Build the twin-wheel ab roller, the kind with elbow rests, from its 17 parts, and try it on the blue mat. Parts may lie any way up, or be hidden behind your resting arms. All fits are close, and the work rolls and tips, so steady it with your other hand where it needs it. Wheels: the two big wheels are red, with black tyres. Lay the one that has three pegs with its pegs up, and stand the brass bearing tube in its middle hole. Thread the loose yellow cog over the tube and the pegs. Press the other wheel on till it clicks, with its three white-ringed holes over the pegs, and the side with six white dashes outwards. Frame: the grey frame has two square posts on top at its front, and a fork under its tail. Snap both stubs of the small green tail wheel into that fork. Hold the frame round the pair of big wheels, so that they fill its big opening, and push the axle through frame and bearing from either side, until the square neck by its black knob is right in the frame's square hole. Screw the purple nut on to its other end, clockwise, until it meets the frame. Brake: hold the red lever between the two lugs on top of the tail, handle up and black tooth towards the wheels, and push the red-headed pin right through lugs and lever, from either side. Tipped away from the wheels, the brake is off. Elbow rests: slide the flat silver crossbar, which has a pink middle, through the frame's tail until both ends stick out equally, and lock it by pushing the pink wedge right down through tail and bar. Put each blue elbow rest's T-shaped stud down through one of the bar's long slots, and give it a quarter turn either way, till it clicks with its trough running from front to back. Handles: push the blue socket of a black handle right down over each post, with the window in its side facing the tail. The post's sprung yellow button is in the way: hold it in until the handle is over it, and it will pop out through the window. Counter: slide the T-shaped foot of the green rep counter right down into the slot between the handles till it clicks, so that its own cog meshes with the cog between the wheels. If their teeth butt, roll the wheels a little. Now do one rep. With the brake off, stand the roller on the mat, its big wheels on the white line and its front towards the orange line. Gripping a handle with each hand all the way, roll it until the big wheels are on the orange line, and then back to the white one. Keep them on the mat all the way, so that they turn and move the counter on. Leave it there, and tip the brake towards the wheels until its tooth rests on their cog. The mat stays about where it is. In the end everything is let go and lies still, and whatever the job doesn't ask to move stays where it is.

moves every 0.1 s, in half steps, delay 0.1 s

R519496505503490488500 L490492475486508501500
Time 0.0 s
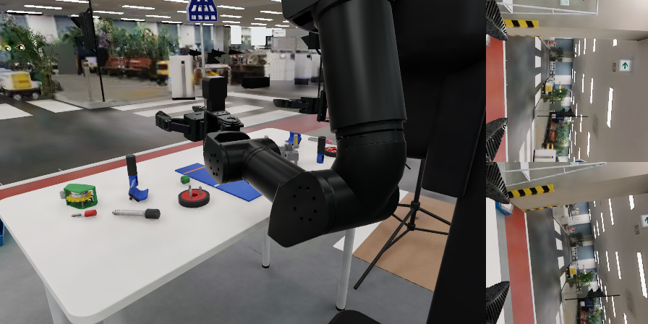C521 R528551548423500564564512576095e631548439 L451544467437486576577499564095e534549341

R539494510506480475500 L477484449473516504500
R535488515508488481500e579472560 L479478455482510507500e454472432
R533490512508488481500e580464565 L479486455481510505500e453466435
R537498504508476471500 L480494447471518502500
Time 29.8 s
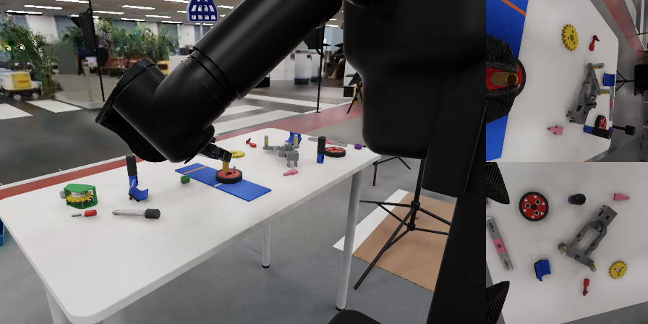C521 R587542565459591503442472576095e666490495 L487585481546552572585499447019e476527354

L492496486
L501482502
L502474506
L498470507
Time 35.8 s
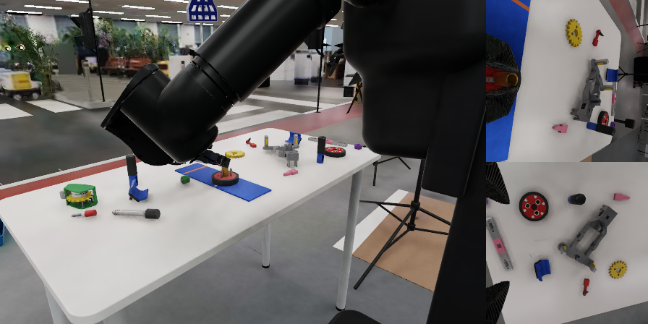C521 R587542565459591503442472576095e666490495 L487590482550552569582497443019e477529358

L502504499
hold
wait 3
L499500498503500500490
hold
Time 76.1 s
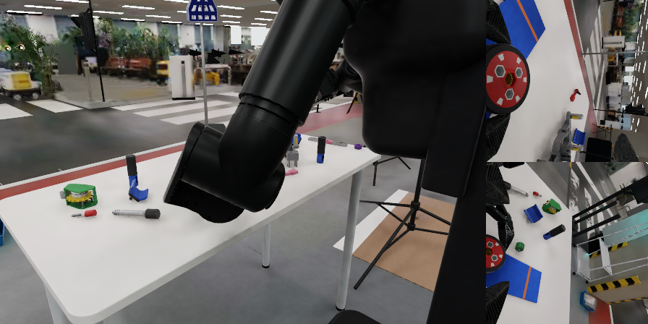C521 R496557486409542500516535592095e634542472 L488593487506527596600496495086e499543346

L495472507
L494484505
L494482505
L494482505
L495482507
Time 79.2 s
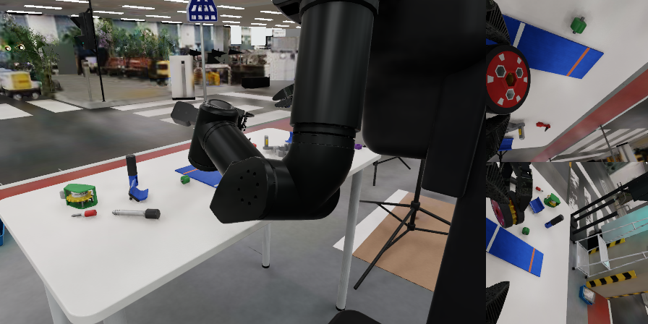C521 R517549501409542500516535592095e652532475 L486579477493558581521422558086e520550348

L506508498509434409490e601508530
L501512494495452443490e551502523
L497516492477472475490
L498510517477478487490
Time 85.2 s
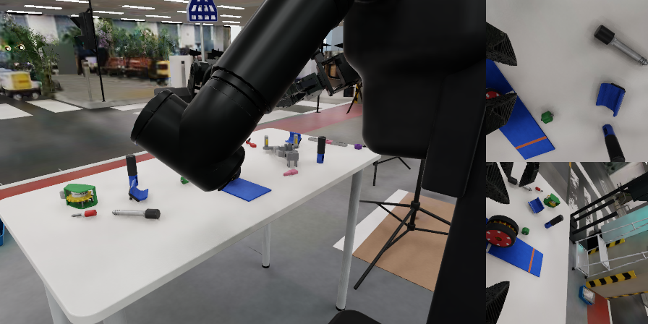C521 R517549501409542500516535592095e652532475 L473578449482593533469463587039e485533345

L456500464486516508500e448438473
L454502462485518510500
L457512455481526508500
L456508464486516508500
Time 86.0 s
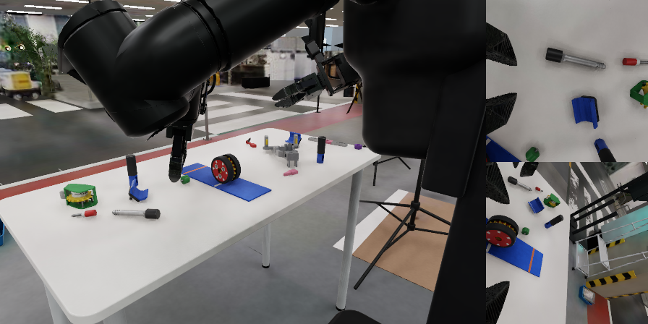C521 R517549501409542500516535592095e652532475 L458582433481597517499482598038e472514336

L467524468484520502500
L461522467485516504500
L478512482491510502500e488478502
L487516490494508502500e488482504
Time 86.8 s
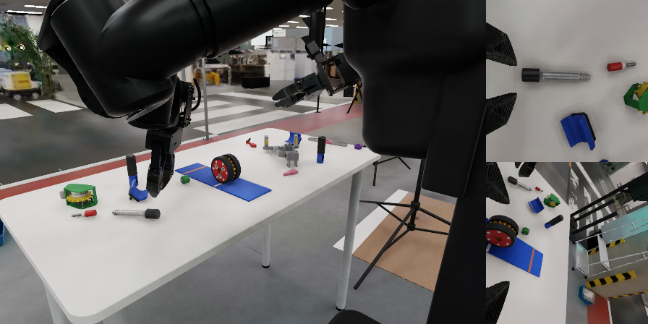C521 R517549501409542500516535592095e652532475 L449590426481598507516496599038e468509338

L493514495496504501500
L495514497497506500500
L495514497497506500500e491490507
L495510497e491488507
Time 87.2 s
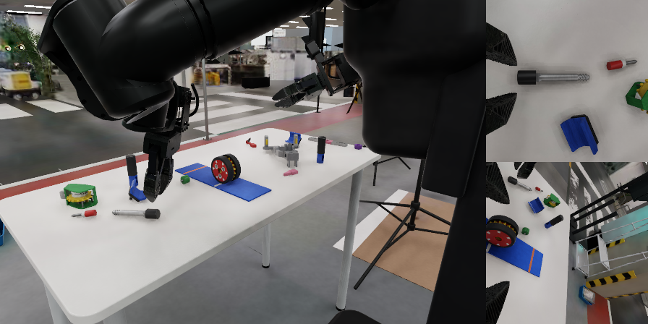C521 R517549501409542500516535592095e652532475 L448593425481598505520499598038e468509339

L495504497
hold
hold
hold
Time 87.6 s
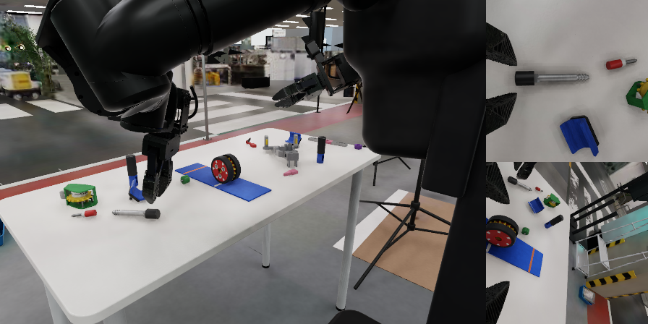C521 R517549501409542500516535592095e652532475 L447594425481598505521499598038e467508340

L494516499498498501500
L492528499498496501500
L493530501500496500500
L499520498
L499516498
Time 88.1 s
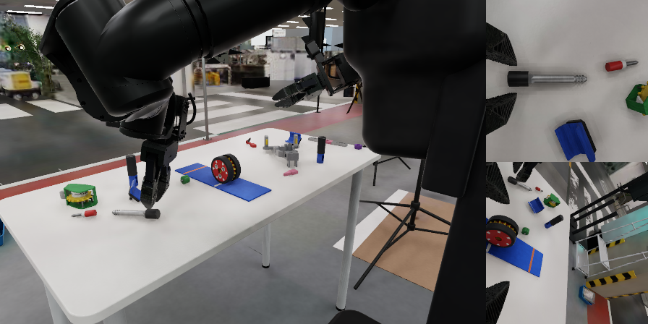C521 R517549501409542500516535592095e652532475 L446597425480598504519500598038e467510341

L500518500
L500520500
L502518499
L502518499e496496508
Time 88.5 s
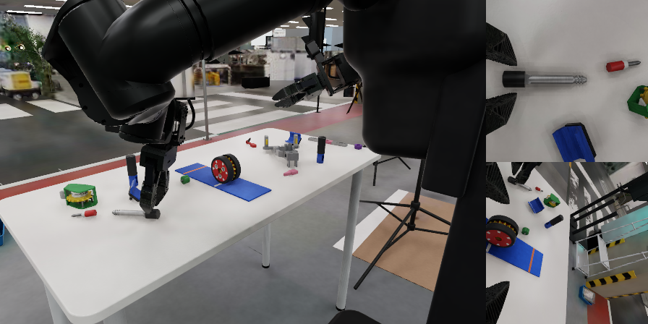C521 R517549501409542500516535592095e652532475 L445600425480598504518499598038e468510341

L502518499e496496508
L497510500
L497504500500498500461
L500500503500500500461
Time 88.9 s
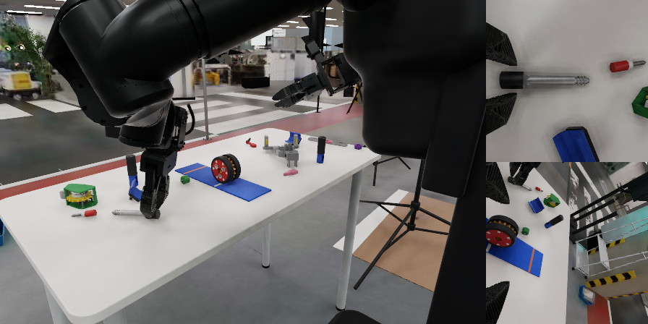C521 R517549501409542500516535592095e652532475 L445603425480598504518500598034e467510342

L501500502500500500471
L501500502500500500477
L503500500500500500477
L503502500500500500477
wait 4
R514502517493506488460
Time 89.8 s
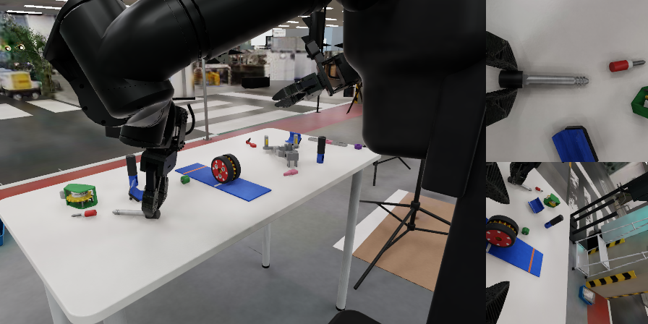C521 R517549501409542500516535592095e651531476 L445603425480598504518500598024e467510342

R527502537483512475460
R530494558484518474460
R529492562486518476463
R530498553484518474478
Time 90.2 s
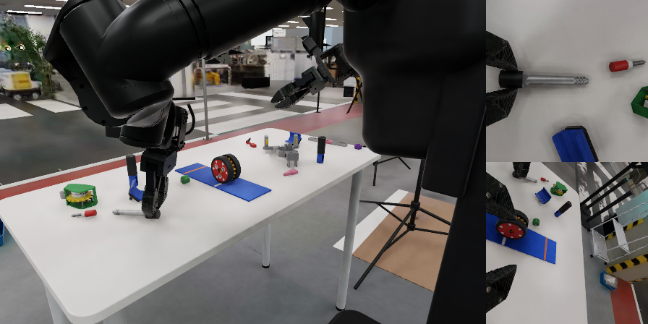C521 R522550507417556502531542585055e647530483 L445603425480598504518500598024e467510342

R531500555483520472488
R533504551483520472495
R534506552486520473500
R534512549488520472500
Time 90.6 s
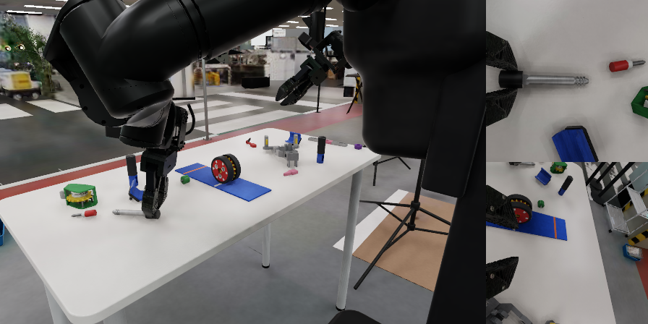C521 R529549516430571504550545574039e646521495 L445603425480598504518500598024e467510342

R533518548488522472500
R531526545488522472500
R528534539489522473500
R522542531490524472500
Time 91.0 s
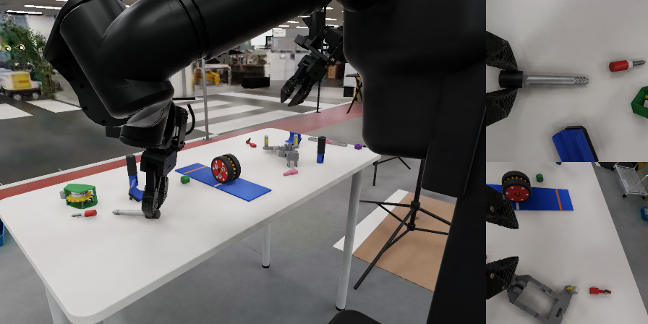C521 R535553525446584507570539560039e645512502 L445603425480598504518500598024e467510342

R519548523490526472500
R511552514490524475500
R506556508491524476500e471500515
R502556503491526476500e468500515
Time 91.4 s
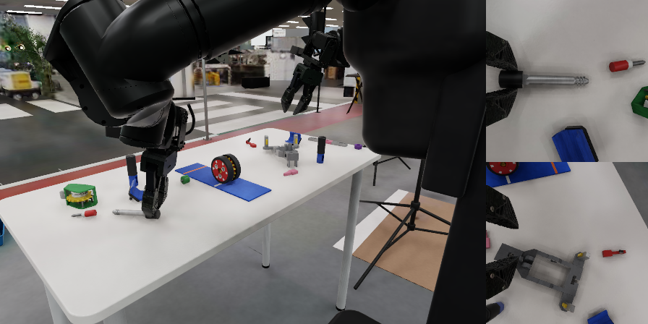C521 R539563531466593510586527543039e639512505 L445603425480598504518500598024e467510342

R508556507494526474500
R501552504496524475500
R497546500495520481500e461510508
R494536499497516487500e473494514
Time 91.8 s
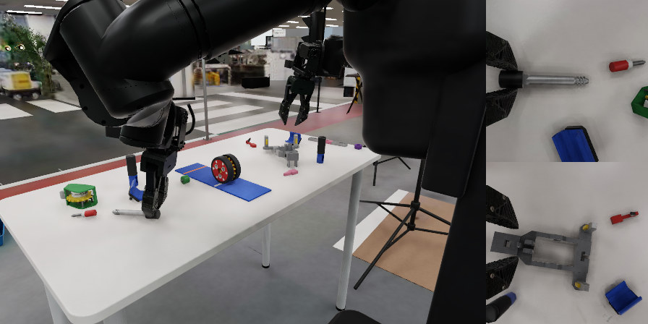C521 R541573532485598511596512525039e632514507 L445603425480598504518500598024e467510342

R502528503500512487500
R501524502500508490500
R496522498499506493500
R497520500499506496500e490482513
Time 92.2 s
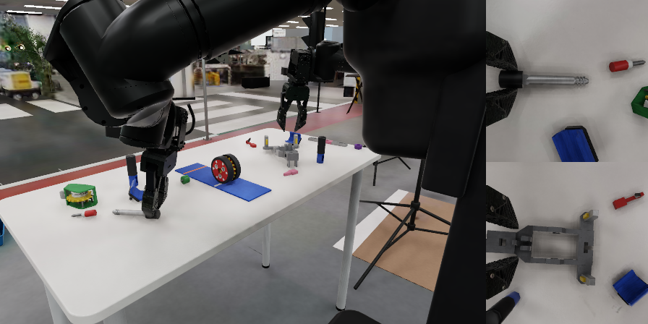C521 R541578533493599512598505517039e628514509 L445603425480598504518500598024e467510342

R499516498499506496500e492476516
R508514507501506492500
R502516503499504493500
R499514498
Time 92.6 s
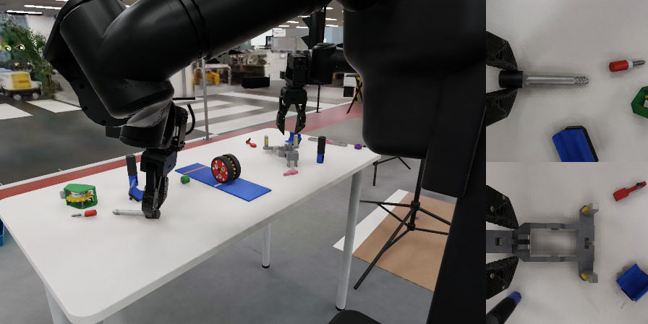C521 R541581534498599511599501513039e626511510 L445603425480598504518500598024e467510342

R498506497e497484510
Re500482510
R502500503
hold
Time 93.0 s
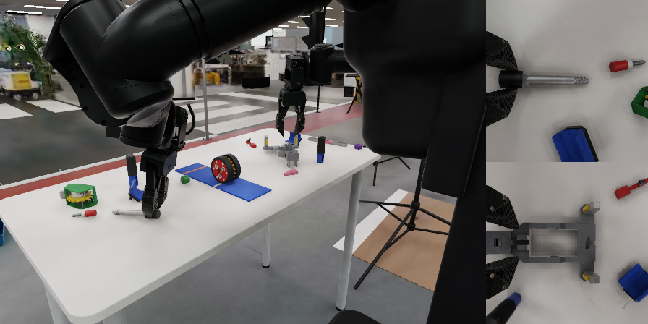C521 R541582533498599511599500512039e625510511 L445603425480598504518500598024e467510342

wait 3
R500518500
R498530501
R502534499
R500524497e496488508
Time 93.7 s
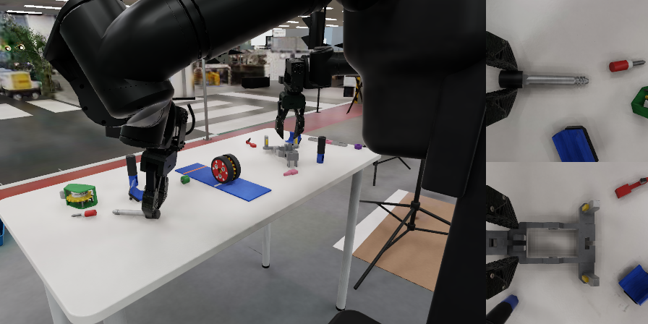C521 R540586534498599511599500512039e625511511 L445603425480598504518500598024e467510342

R502520499e496482511
R503514508
R503514508
R501514504
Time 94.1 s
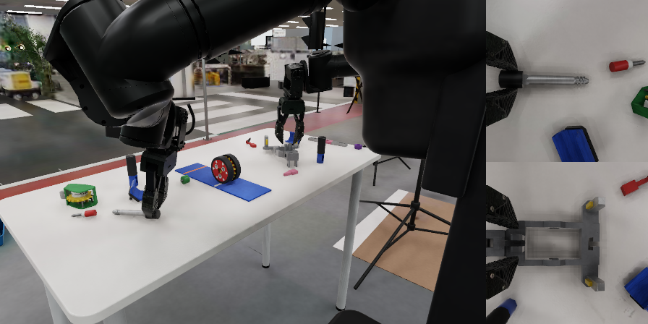C521 R540590533498599511599500513039e624509512 L445603425480598504518500598024e467510342

R500516503
R500518500e495488507
R502514499e496484508
R505502506502502499462
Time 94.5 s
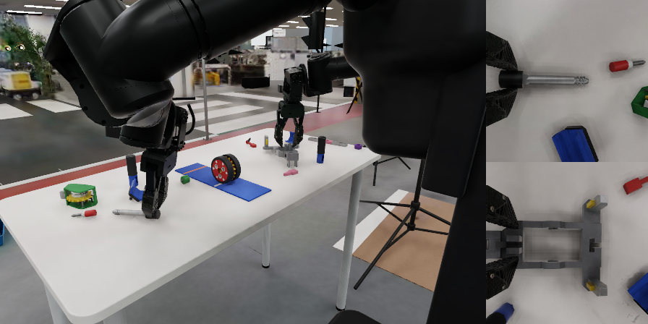C521 R540593533498599511599501513039e623509512 L445603425480598504518500598024e467510342

R502498506500502500462
R502500503500500500471
R501500502500500500477
R501500502500500500477
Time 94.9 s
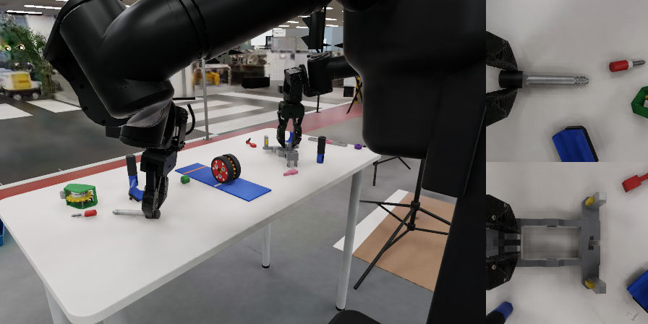C521 R540593534499599511599500512025e623508513 L445603425480598504518500598024e467510342

R501500502500500500477
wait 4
R500470500 L500474500
R500440500 L500448500500502500490
R471422477501488507490 L504428505501516502490
R450420450500478513490 L510424510502530503490
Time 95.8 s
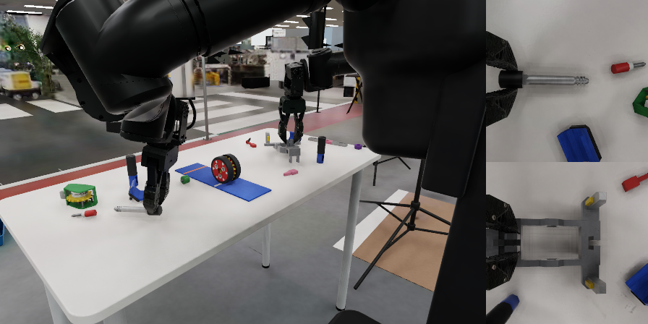C521 R541587532499599510599499513025e624506514 L447598424482598503521501598024e467508341

R445444434499474511490 L523444510502530503490
R451464442502478509490e482486509 L529464508501524502490
R451476442502480509490e476488509 L535476505501524502490
R469484461501488504490 L519484505501514502490
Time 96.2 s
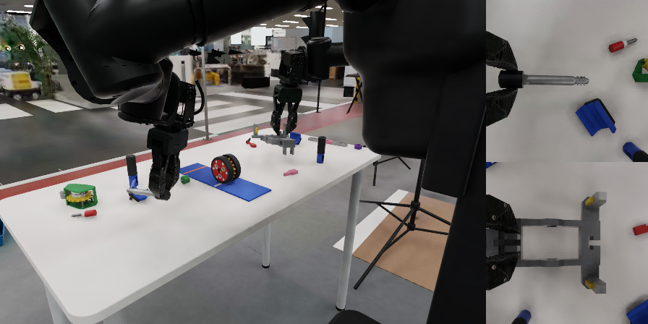C521 R532578521491599509596506528025e622504515 L453590425483598507539500592024e466504339

R469486461501488504490 L522492505501514502490
R460486450502484506490 L532496505501520502490
R449484433502480506490 L543496506501524502490
R468490457501486504490e472488507 L524496501501514502490
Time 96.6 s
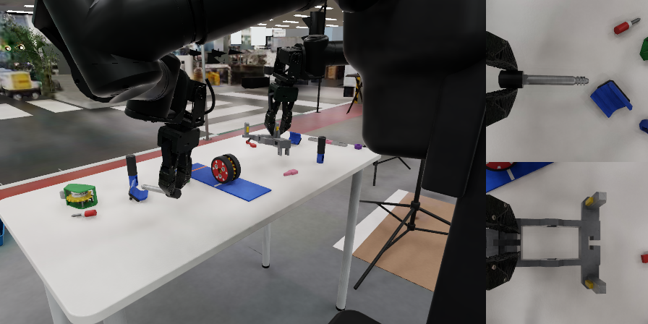C521 R526576512488599509592508537025e618504516 L460589426483598510551500586024e466504339

R466490458502486503490e469484509 L522506503500514500490e495490504
R464488457507484502490 L527514502500520500490e495494507
R449486436504480505490 L534516504501524502490
R467490455502486503490 L519508505501514502490
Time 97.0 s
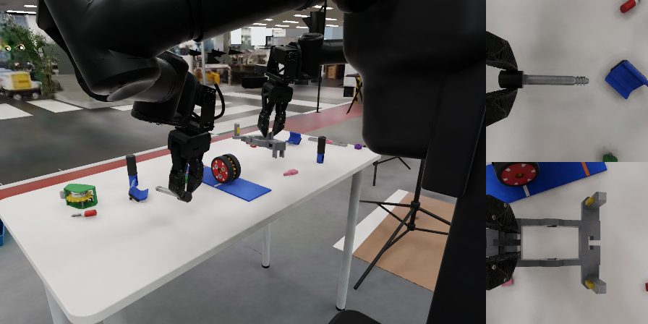C521 R519575503486598510588508547025e612503516 L466592426485598512561500579024e465504339

R466490458505486503490e463488504 L512518503500512500490
R460490450507484502490e451484503 L507528505501516502490
R449486433507478502490 L508538501500520500490
R468490457504486502490 L504522499500512500490
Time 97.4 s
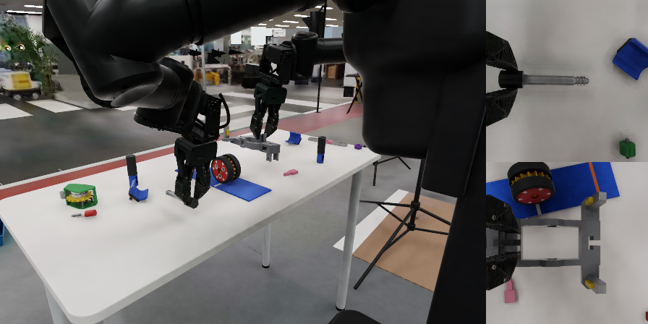C521 R513574494484598511583507556025e604502516 L469597427486598514570500571024e465505340

R469492458504488502490 L497516500
R461490452508486501490e443480496 L495520504
R452488436508482504490e429472495 L497524502
R466488461507486502490 L498514501
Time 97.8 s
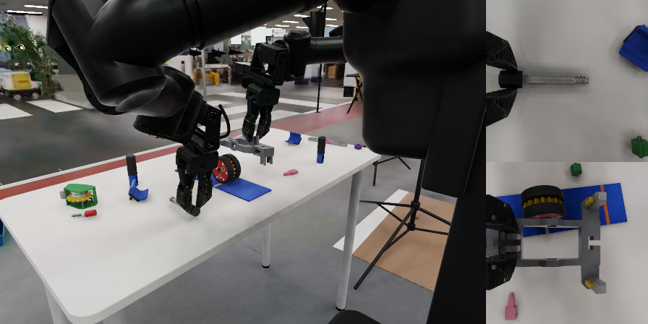C521 R506573485482598513577505563025e594502515 L470602427487598514573500569024e466507341

R475492469506488501490 L496504501
R476494470506490501490 L496500501
R475492466506490501490e455468495 L496498501
R479492473506492501490e458458498 L496498501
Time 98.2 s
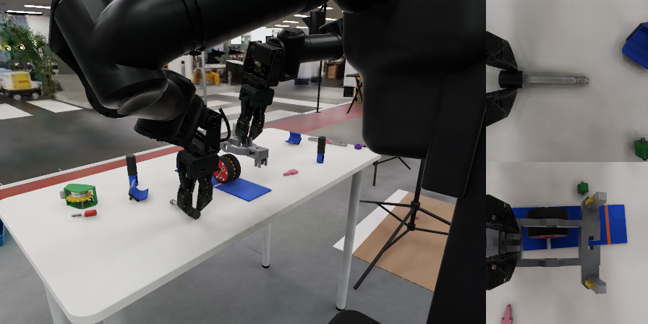C521 R502572478481597515572503569025e586499514 L470603427487598514573500569024e466507342

R480490485507494502490 L496498501
R485494484504496502490 L496498501
R488496484503496500490e473472496 L496498501
R486494486503494500490e472462497
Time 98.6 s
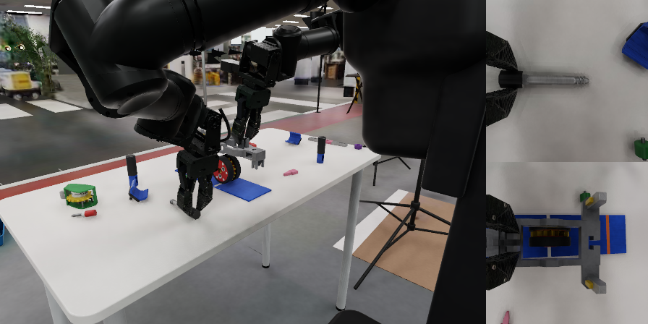C521 R499572474481597517570501572025e580494513 L470603427487598514573500569024e466507342

R484490490506494501490
R486492488
R491496489
R495496497e492482499
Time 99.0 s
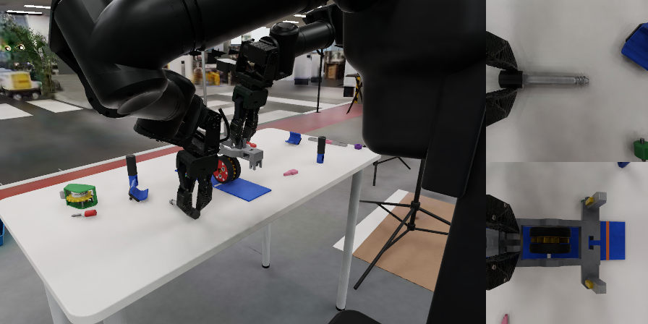C521 R497571472481596519568499574025e576490512 L470603427487598514572500569024e466507342

R496496498e493482501
R494494499
R496496495
R496496495
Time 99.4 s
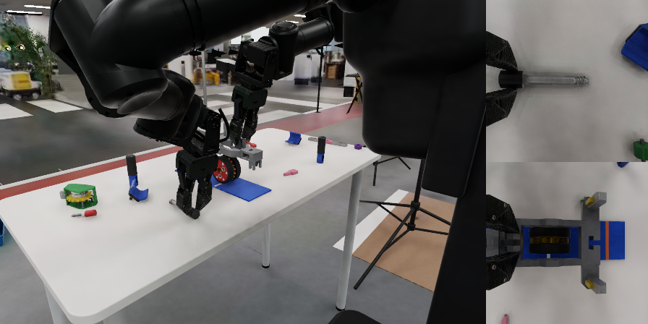C521 R497571473481596519568499573025e575488512 L469603427487598514572500569024e466507342

R498496497
R498496497
hold
hold
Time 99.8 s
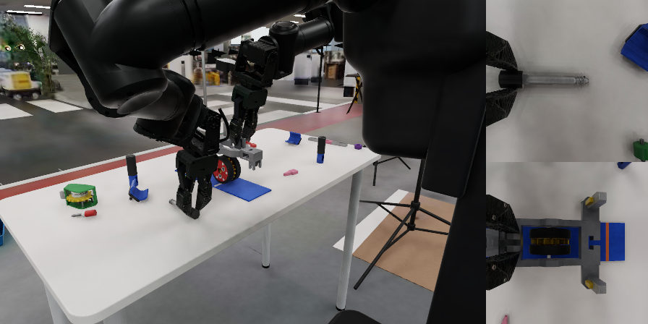C521 R497571472481596519568499574025e575488512 L469603427487598514572500569024e466507342

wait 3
L500500500500500500514
L500500500500500500513
L500500500500500500511
L502500499500500500505
L502500499
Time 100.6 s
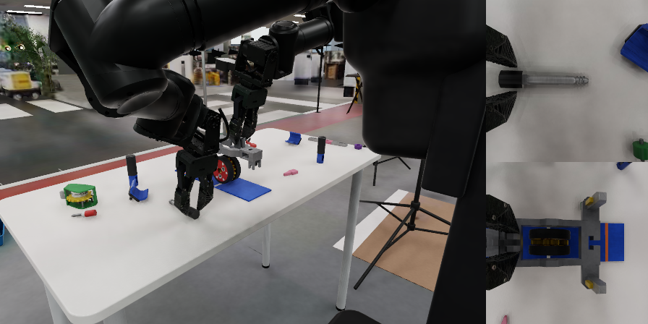C521 R497571472480596519568499574025e575488512 L469603427487598515572500569034e466507342

L500502500
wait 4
L506472498502500503500
L509446493504500505500
L508448494505500503500
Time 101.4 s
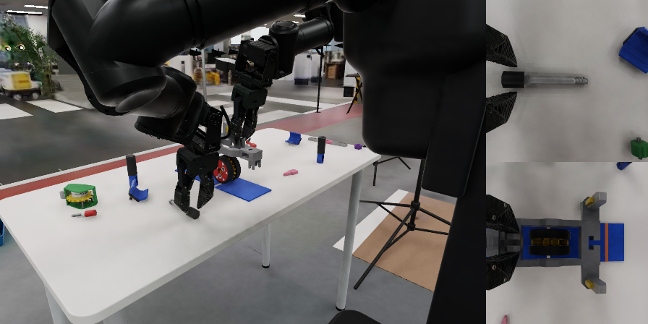C521 R497571472480596519568499574025e575488512 L470600426485598515572500569035e466506340

Re493468501 L505466493514500512500
Re490462500 L508476491522502521500
R501500507 L525488480523502523500
R502504503 L531496475523502520500
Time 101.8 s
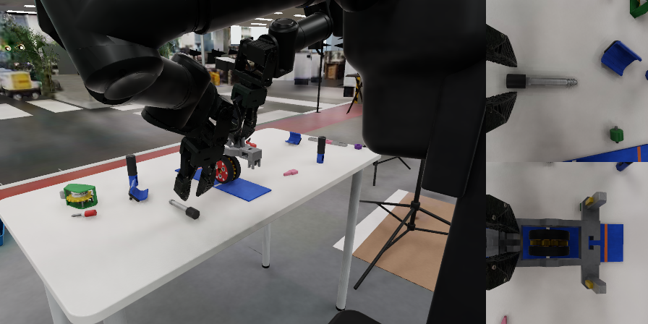C521 R496570472480596519567499574025e574484512 L469592426473592527572501569035e468502331

R503504500 L534506473521502517500
Re492468499 L529510472517502515500
Re490462497 L527512476512502508500
R500496503 L516516485508500507500
